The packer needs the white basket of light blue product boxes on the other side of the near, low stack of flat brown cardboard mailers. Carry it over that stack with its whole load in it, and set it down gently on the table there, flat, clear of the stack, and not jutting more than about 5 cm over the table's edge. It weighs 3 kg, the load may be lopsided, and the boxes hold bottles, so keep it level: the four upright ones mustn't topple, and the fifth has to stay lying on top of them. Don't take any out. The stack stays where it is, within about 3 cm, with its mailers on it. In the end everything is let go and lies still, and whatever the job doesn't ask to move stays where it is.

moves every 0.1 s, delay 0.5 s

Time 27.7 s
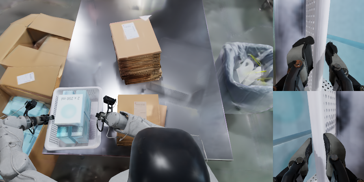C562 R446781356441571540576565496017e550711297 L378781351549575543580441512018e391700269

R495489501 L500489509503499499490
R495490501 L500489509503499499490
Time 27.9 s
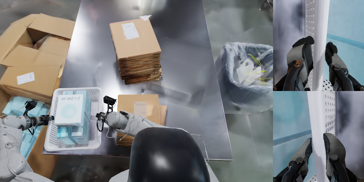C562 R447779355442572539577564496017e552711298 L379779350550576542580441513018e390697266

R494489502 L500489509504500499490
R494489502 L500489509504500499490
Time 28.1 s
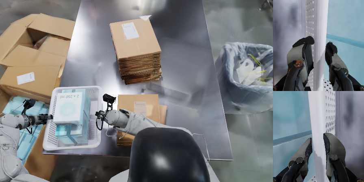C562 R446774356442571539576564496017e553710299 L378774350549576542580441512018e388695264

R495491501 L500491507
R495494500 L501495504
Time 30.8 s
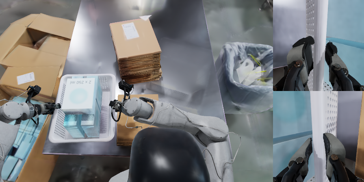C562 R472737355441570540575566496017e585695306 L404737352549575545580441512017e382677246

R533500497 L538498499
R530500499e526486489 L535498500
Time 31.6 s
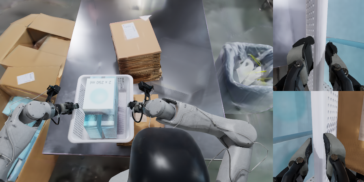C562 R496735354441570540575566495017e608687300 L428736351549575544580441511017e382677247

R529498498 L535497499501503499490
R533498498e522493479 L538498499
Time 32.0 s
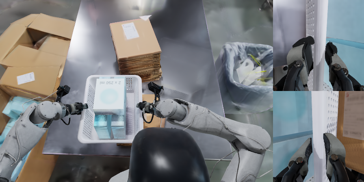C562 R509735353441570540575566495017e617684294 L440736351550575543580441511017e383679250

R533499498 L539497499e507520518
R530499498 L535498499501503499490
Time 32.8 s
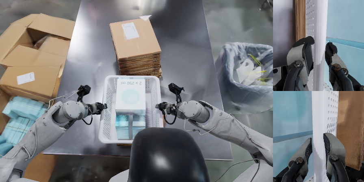C562 R533735352442570541575566494017e633681279 L465736351550575543580441510017e386688261

R537499497499502501490 L543499497
R526498499 L532498498
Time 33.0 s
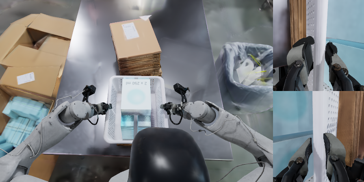C562 R540735352442570541575566494017e636681274 L472736351550575543580441510017e388691265

R527498499 L533497498501503500490
R532499498 L538498497501503500490
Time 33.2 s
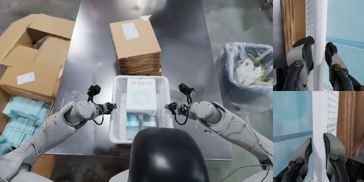C562 R546735352442570542575566494017e638682270 L477736351551575543580441510017e390694269

R530500498 L536498497501503499490
R530499498 L535499497501503499490e518501520
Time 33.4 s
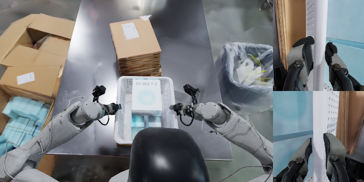C562 R553735351442570542575566494017e641683266 L484736351550575543580441510017e392696273

R534499497 L539499497e519489525
R529499498 L535498498502503500490
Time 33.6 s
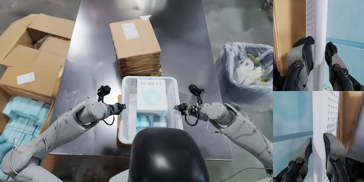C562 R558735351442570542575566494017e642683262 L490736351550575543580441510017e396699277

R529500498499502501490 L534497498502503500490
R533499497 L539498497
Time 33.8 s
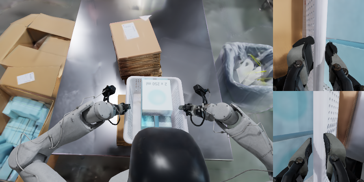C562 R564735351442570542575566494017e643684258 L496736351550575542580441509017e399700281

R530499497 L535498497e521486521
R529499498 L535497498502503500490e523487520
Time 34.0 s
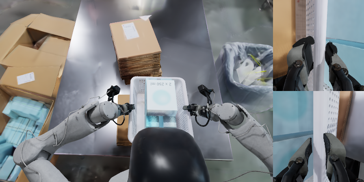C562 R571735350442570542575566494018e644684255 L502736351551575542580441509017e402700285

R533499498 L539497498502502500490
R529499498 L535497498502502499490
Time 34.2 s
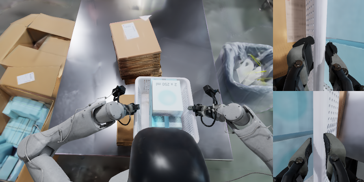C562 R577735350443570542575565494018e645684252 L508736351551575542580441509017e406698289

R529499497500502501490 L535497498502503499490
R533499497 L538498498e530492517
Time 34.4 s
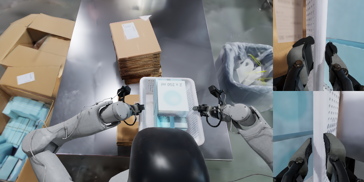C562 R583735350443570542575565493017e646685250 L515736350551575541580441509017e410696293

R529499497 L535497498e527489515
R529499498 L535497499
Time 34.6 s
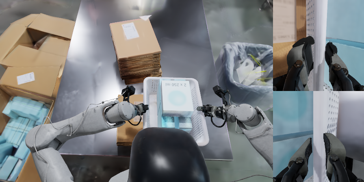C562 R589735350443570542575565493017e646685248 L521736350551576541580441509017e414694297

R533500498 L539497499
R529500497499502502490 L535498498
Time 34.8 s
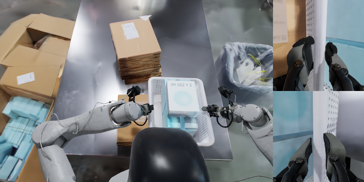C562 R595735350443570543576565493017e646685246 L527736350551575541580441508017e419693301

R528503497499502502490 L534501498e528490509
R532505497 L538504498e532487509
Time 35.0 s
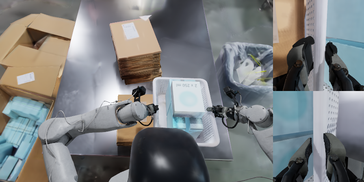C562 R602735349444570543576565493017e647685244 L533736350552575541580441508017e424692303

R528507497 L533502499502502500490
R526511497 L531506499
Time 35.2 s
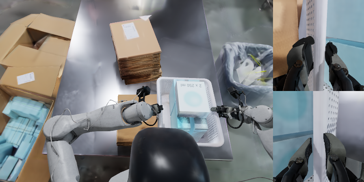C562 R608735349444570543576565493017e647686244 L539736350551575541581441507017e429692306

R528514498 L534511500
R525514497498502502490 L531511499e528492503
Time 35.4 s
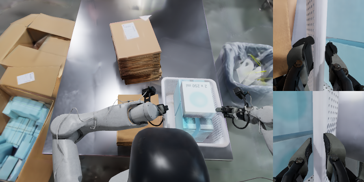C562 R614735349444570544576565493017e647686243 L545737350552575541580441507017e435691308

R523518497498502502490 L528515499502502499490e526490502
R523521498e499508508 L529517501503502500490
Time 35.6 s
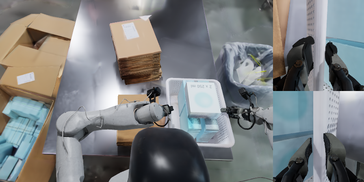C562 R620736348444570544576565493017e647686243 L552738350552575540580441507017e441689309

R520520497e499509507 L526515500
R518524497 L523520499
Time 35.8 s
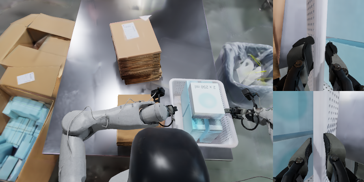C562 R626738348444570544576565493017e647686244 L557740350552576540581441507017e446689310

R518528498 L524525499e525504496
R515525498 L521523499e522502496
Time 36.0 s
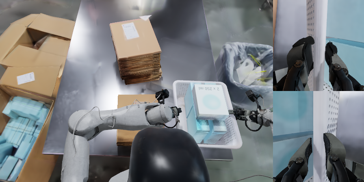C562 R631741348444570544576565492017e646686245 L563743349552576539580441507017e452688311

R511528498499502502490 L517524499502502499490
R510531499 L516528501502502499490
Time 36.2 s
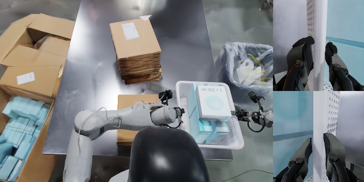C562 R636745348444570544575565492017e646687247 L567747350552576540581442506017e457688311

R508530497 L514526498
R505531497 L511527497
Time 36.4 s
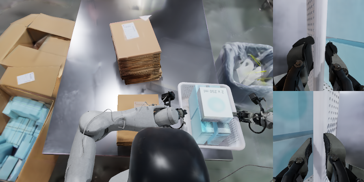C562 R640750347444570544575565492017e646689249 L571751350552576540581441506017e461689310

R503529499 L509526499
R502529497 L507526497
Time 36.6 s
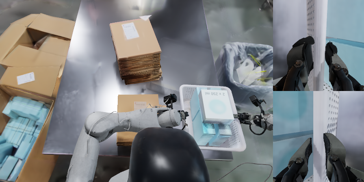C562 R643755347444570544575565492017e645690252 L574757350552576540581441506017e466690309

R501519497 L507516497
R501515499 L506511498
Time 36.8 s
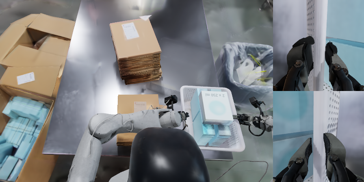C562 R645761347444570545575566492017e644692255 L576763350552576539581441506017e469693308

R501514499 L506510498
R500511498 L506507497e502511496
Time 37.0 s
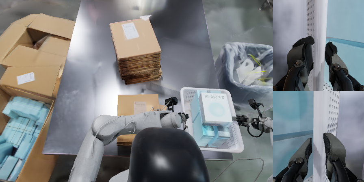C562 R646766347444570545575566492017e643694257 L577768350552576540581441506017e471695307

R501509497 L506506497e502511495
R501508499 L507506497
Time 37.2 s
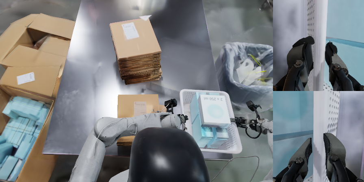C562 R646771347444570544575566492017e642696260 L578773350552576539581441506017e472698306

R501508499 L506504498
R500508498 L506505496
